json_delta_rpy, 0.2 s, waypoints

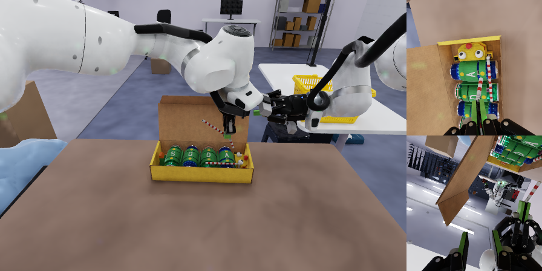R 616 -172 250, 8 99 -13, -91 2 -40, 40. L 533 -68 189, 25 -1 -97, -97 -5 -25, 6. Camera -113 2 595, 84 1 -54, 2 -100 1

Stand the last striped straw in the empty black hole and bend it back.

{"right": {"position": {"x": 55.6, "y": -23.7, "z": -10.0}, "rotation": {"roll": 5.3, "pitch": -3.4, "yaw": 2.8}}, "left": {"position": {"x": 50.7, "y": -28.8, "z": -20.0}, "rotation": {"roll": 10.7, "pitch": -1.3, "yaw": -12.5}, "grip": 0.00}}
